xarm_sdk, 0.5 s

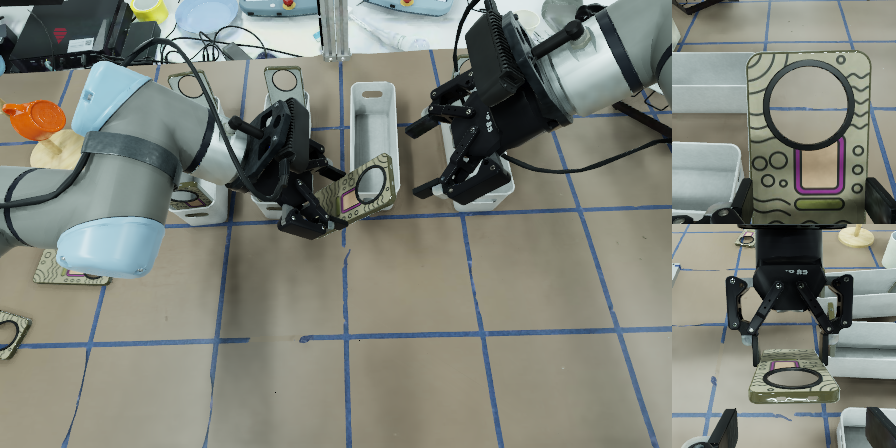R 481 -95 306, 0 71 -71, 100 0 0, 87. L 477 -4 221, 1 -70 -71, -100 -1 0, 76. Camera 224 -14 693, 42 4 -91, -2 -100 -5
right.set_servo_cartesian([481.0, -95.4, 306.2, 179.6, -44.9, 90.4])
right.set_gripper_position(840)
left.set_servo_cartesian([477.2, -3.8, 221.5, 179.8, -44.7, -89.2])
left.set_gripper_position(741)

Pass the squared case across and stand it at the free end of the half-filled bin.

right.set_servo_cartesian([479.3, -81.6, 292.2, 179.9, -45.0, 90.1])
right.set_gripper_position(850)
left.set_servo_cartesian([478.9, -5.1, 221.1, 180.0, -45.0, -89.4])
left.set_gripper_position(353)
